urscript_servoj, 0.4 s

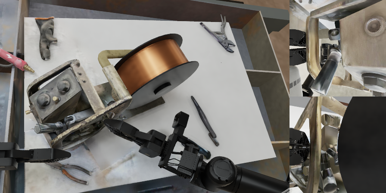R joints -24 -40 72 -105 -121 -2 20, 366 104 181, 46 89 3, 3 3 -100, 0. L joints -13 61 -29 -81 78 68 -72, 285 212 162, -1 -100 -6, -1 -6 100, 0. Camera 166 195 850, 37 -27 -89, -9 -96 26
servoj([-0.4111, -0.7029, 1.2588, -1.8267, -2.1120, -0.0417, 0.3517]) # right
rq_move(255) # right
servoj([-0.2193, 1.0562, -0.5061, -1.4168, 1.3557, 1.1847, -1.2529]) # left
rq_move(255) # left

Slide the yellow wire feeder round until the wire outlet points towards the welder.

servoj([-0.4063, -0.6841, 1.2394, -1.8060, -2.1139, -0.0889, 0.3505]) # right
servoj([-0.2998, 1.0310, -0.5372, -1.3663, 1.2953, 1.1965, -1.3132]) # left
